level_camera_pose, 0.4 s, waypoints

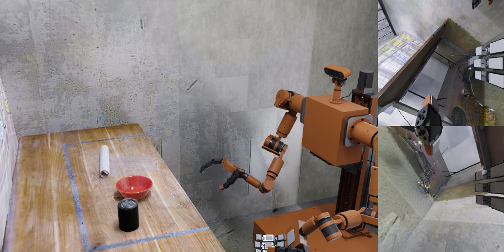R 180 1216 2275, -47 82 -34, 50 -7 -86, 114, tips -129 -30 147, -226 -162 112, -204 -195 108, -176 -221 96. L 356 1139 1538, -92 -31 -23, -28 15 95, 121, tips -132 38 143, -216 178 107, -191 208 105, -161 233 94. Base. Camera 899, 0 34 94, 100 0 0
R545804819453582466550493414114t500500500i500500500m500500500r500500500 L589785635408469477472515595121t500500500i500500500m500500500r500500500 B500500500

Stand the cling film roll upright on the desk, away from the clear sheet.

L568761642422442523494545589121i501500500r501499501
